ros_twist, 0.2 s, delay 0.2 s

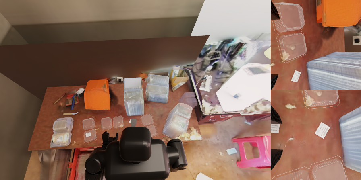R 259 25 131, 31 4 -95, -6 -100 -6, 50. L 252 222 195, 78 -15 -61, -17 -98 2, 94. Camera -36 -8 1497, 49 -1 -87, -5 -100 -2

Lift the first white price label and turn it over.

right_twist: {linear: {x: -0.048, y: 0.069, z: -0.105}, angular: {x: 0.01, y: 0.35, z: -0.13}}
right_gripper: {position: 0.050}
left_twist: {linear: {x: 0.000, y: 0.000, z: 0.000}, angular: {x: 0.00, y: 0.00, z: 0.00}}
left_gripper: {position: 0.094}
